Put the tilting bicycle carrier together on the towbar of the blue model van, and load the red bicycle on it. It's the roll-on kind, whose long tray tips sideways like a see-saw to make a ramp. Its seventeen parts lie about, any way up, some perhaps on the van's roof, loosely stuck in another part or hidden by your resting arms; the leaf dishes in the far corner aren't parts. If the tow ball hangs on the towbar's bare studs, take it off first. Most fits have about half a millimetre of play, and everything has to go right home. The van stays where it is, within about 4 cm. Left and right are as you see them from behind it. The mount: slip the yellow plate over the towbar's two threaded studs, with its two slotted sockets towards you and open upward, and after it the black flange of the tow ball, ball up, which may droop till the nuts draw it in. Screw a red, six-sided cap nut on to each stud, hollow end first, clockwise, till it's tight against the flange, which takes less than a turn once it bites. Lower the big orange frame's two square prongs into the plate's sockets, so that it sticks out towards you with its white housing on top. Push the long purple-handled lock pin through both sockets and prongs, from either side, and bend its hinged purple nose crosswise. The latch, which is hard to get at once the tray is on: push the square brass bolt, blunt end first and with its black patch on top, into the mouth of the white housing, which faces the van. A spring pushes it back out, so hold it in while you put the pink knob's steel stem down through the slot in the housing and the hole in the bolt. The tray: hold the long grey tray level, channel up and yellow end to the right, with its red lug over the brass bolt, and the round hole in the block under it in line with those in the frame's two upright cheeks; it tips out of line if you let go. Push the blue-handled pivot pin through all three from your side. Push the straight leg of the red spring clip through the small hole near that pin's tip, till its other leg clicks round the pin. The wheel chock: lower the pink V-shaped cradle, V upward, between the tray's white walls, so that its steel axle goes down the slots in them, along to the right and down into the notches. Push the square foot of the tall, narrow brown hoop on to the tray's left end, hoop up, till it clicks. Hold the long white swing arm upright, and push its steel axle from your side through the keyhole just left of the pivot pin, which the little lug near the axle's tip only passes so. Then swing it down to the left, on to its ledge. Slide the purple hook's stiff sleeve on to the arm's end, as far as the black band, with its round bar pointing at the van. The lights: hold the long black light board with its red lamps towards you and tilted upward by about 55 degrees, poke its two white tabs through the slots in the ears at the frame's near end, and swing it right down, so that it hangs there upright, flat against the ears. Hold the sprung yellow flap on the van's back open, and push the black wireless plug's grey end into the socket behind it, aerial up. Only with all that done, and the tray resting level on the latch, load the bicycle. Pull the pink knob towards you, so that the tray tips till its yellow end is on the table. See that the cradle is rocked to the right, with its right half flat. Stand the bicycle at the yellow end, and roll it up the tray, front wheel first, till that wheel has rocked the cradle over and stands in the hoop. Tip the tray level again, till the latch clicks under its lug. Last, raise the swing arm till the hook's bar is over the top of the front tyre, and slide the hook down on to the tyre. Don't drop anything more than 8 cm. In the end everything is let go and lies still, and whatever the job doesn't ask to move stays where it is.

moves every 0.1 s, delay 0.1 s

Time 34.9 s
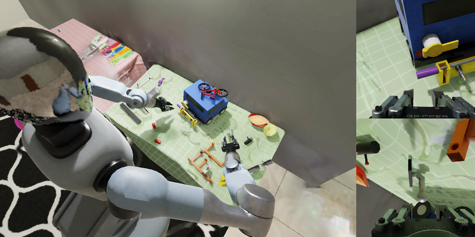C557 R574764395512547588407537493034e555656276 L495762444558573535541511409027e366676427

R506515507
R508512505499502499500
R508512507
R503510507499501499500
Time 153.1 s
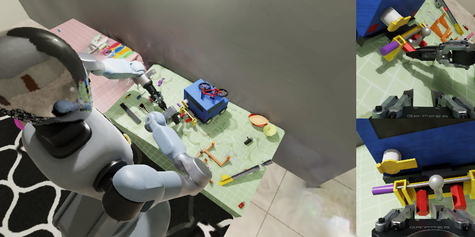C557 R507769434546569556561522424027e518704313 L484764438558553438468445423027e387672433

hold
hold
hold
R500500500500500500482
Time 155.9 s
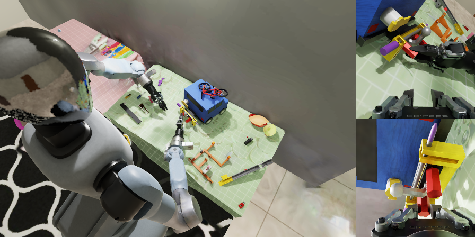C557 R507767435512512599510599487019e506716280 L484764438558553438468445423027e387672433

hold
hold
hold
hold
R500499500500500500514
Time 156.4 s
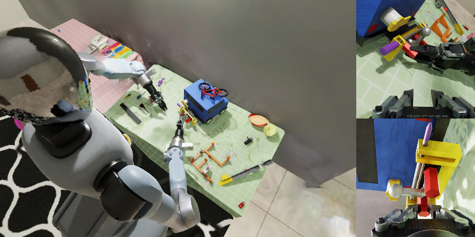C557 R507767435513510599510599488019e505716281 L484764438558553438468445423027e387672433

R499499500500500500509
R499500500496500497506
R498500499493500494500
R497496500491499492500
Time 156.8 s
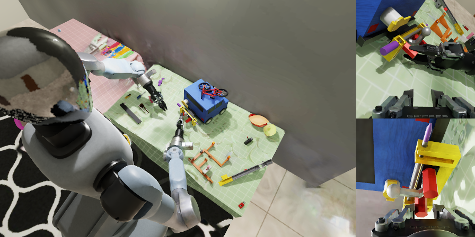C557 R508768434514516598514597482027e507716280 L484764438558553438468445423027e387672433

R497497501488499490500
R497496501487499489500
R496496501487499490500
R496497501487499490500
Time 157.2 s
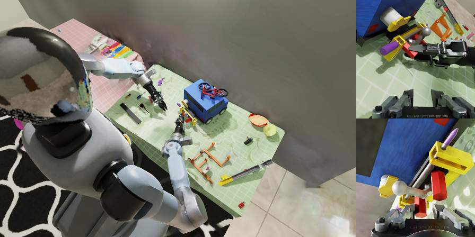C557 R508769434517533593528589463027e513713282 L484764438558553438468445423027e387672433

R496497501487499490500
R496496501487499489500
R497496501488499489500
R497497501488499490500
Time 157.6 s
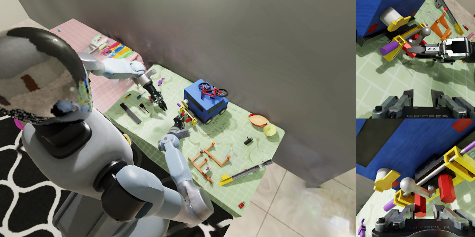C557 R508769434524548585542574447027e518709288 L484764438558553438468445423027e387672433

R496498501487499490500
R496498501486499489500
R496498501487499489500
R497498501487499490500
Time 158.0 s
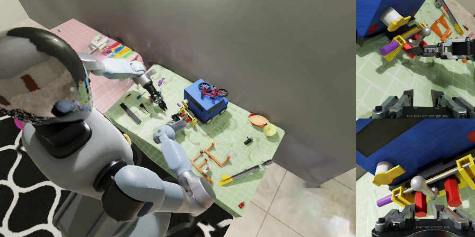C557 R508769434532559574552554434027e520707297 L484764438558553438468445423027e387672433

R498499501487499489500
R500498502487499489500
R499501500486499489500
R500499501489499491500
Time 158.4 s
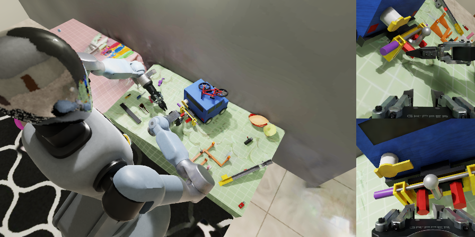C557 R508769433542567561559531425027e520704308 L484764438558553438468445423027e387672433

R500500500492499493500
R502501499495500496500
hold
hold
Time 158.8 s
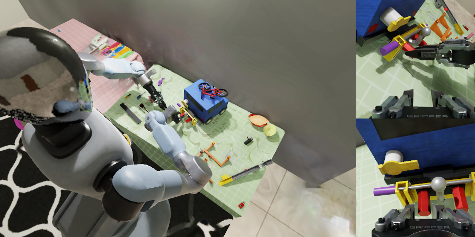C557 R508769434546569556561521424027e518703314 L484764438558553438468445423027e387672433

hold
hold
R500501499500500500484
R500501499500500500484
R500501500500500500488
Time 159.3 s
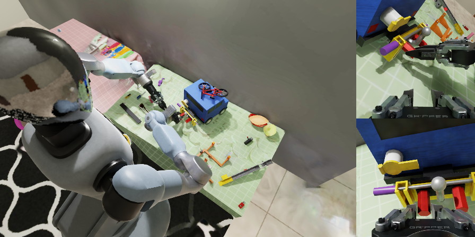C557 R508769434546569556561521424019e518703314 L484764438558553438468445423027e387672433

R499500500500500500492
R500500500503500502492
R500500501506500504492
R500500501510500508490
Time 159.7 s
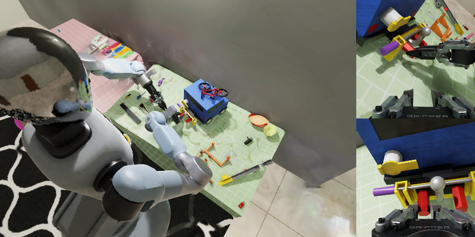C557 R508769434544568559561526425019e519703311 L484764438558553438468445423027e387672433

R500500501513500510490
R500499501514500511490
R500499501514500511490
R500499501514500512490
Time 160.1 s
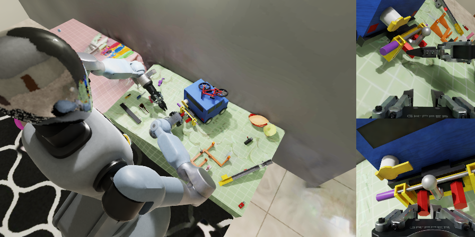C557 R507769434534561572555549433019e521706300 L484764438558553438468445423027e387672433

R501499501514501512490
R501499501514501511490
R501500501515500511490
R501499501515500511490
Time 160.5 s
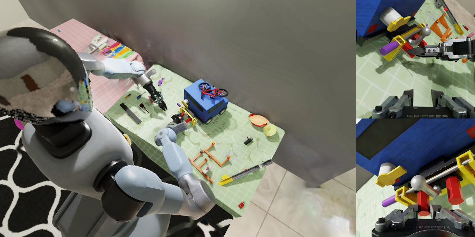C557 R507768434524549584544571446019e519708289 L484764438558553438468445423027e387672433

R501499500514500511490
R501499500514501512490
R501499500514501512490
R501499500514500511490
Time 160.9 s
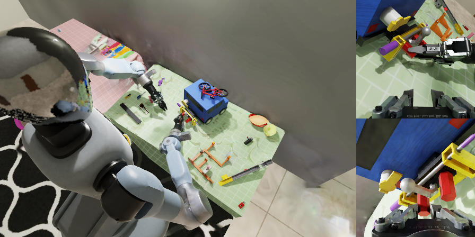C557 R507768435517534593530588462019e515712282 L484764438558553438468445423027e387672433

R501499501515500511490
R501499501514501511490
R501500500513501510490
R501500501510500508490
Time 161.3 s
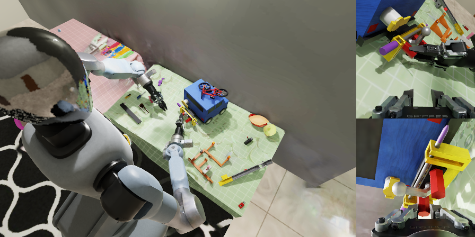C557 R507767434513516598515597482018e509715280 L484764438558553438468445423027e387672433

R501500501508500506490
R500500501504501503504
hold
hold
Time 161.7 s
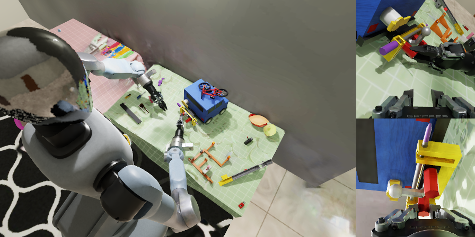C557 R507767435513510599510599489017e505716281 L484764438558553438468445423027e387672433

hold
hold
R500499501500500500514
R500499501500500500508
R500499500500500500505
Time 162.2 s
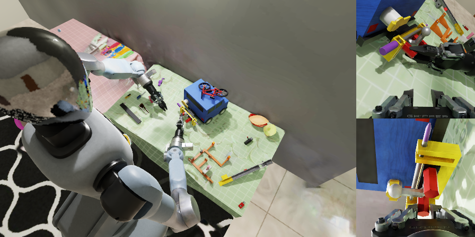C557 R507767435513510599510599488025e505716281 L484764438558553438468445423027e387672433

hold
hold
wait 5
R500499491 L502490500497493500500
R499498483 L504480499494486501500
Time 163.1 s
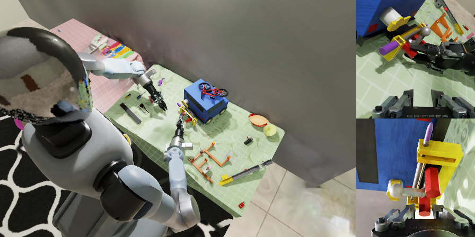C557 R507767434513510599510599489025e506716279 L485762438561552440471444423027e383671433

R497499478 L506480493493484501500
R495498479 L513483485493484500500
R499489477500499501500 L515489480493487499500
R503480474 L514494482493489499500
